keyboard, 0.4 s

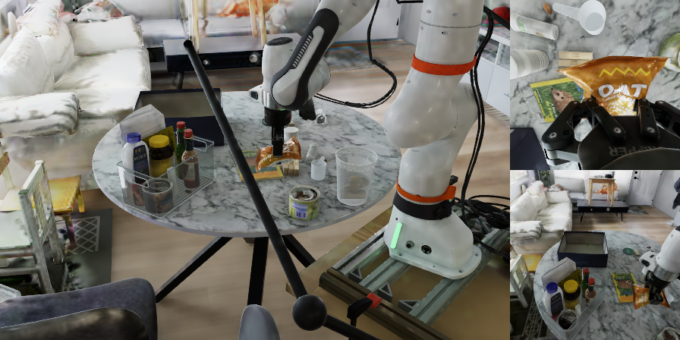R 62 658 1262, 1 100 9, -2 9 -100, 58. Camera 751, 0 49 87, 100 1 0

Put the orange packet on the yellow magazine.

> a26 r1 w43 x1
